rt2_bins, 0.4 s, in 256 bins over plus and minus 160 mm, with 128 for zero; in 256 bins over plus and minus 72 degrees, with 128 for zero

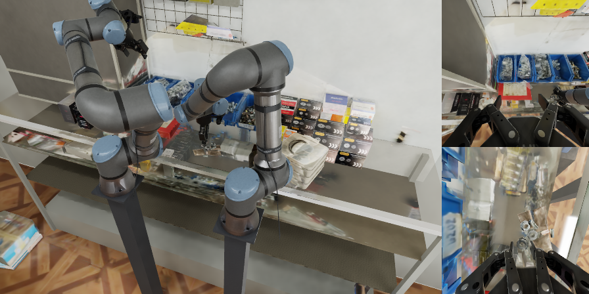R 379 21 36, 0 0 -100, -98 -18 0, 42. L 383 333 421, 49 -2 -87, 0 -100 2, 88. Camera -696 -447 978, 72 26 -65, 34 -94 0

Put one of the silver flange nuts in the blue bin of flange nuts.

0 128 128 128 128 128 128 248 128 128 128 128 128 128 0
